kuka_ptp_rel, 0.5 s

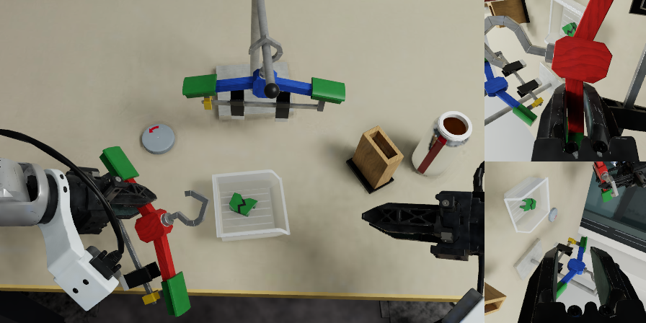R joints -58 -92 59 8 -44 -69 -26, 253 -144 183, 23 87 -43, -11 47 88, 29. L joints -60 77 -55 3 0 -45 -47, 291 113 141, 28 -65 -71, -30 64 -71, 14. Camera 68 -2 670, 46 0 -89, 0 -100 0

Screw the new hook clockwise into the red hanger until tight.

R: PTP_REL {A1 1.06, A2 -0.93, A3 -0.61, A4 2.24, A5 -4.36, A6 -1.02, A7 -5.09}
R: GRIP(29.6)
L: PTP_REL {A1 10.13, A2 2.71, A3 2.93, A4 -20.84, A5 5.49, A6 27.50, A7 18.84}
L: GRIP(0.0)
